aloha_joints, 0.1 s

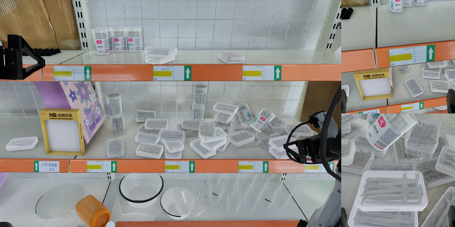R joints -48 77 39 -11 -55 -46, 304 -438 62, 86 27 -43, 32 -95 4, 97. L joints -40 42 88 -67 -28 -11, 174 263 350, 93 -16 -33, -17 -99 0, 98. Camera -215 -20 438, 89 -2 -46, -2 -100 0
[-0.696, 0.741, 1.528, -1.174, -0.493, -0.186, 0.99, -0.840, 1.351, 0.675, -0.185, -0.963, -0.803, 0.99]

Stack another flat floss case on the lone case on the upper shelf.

[-0.696, 0.741, 1.528, -1.174, -0.493, -0.186, 1.00, -0.844, 1.372, 0.679, -0.202, -0.980, -0.790, 1.00]
